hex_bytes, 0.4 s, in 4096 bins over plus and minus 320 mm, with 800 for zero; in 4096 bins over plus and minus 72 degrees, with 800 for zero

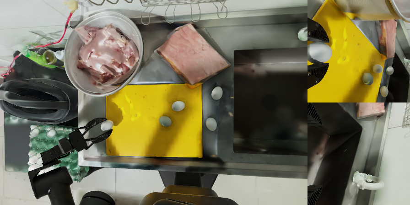R 454 735 -35, -29 59 75, 93 -1 37, 105. L -338 818 -103, 71 57 42, 50 2 -87, 41. Camera 1081, -16 99 0, 99 16 0

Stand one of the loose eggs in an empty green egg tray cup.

80080080080080080000080489766983563582CAB5
